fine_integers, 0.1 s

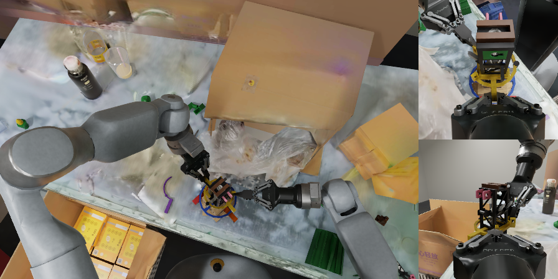R 332 -50 172, 10 98 -19, 99 -10 0, 0. L 382 35 145, -38 -31 -87, -64 77 0, 10. Camera 151 36 1158, 34 -1 -94, -4 -100 0
33216,-5031,17204,-14335,-12909,-11804,0,38168,3542,14540,8974,-24920,2311,985

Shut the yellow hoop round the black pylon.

32565,-6207,17523,-14319,-12925,-11808,0,38155,3553,14533,8952,-24912,2315,0
